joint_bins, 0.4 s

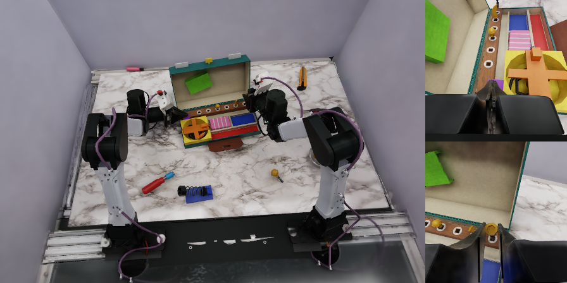R joints 18 116 55 53 -5 -2, 510 -120 98, 91 39 -15, 39 -92 0, 18. L joints -2 125 65 35 71 28, 457 135 60, 26 -96 -15, -97 -25 -8, 0. Camera -127 40 890, 48 -1 -88, -5 -100 -2

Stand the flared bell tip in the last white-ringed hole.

129 132 129 131 129 128 0 128 128 128 128 128 128 0
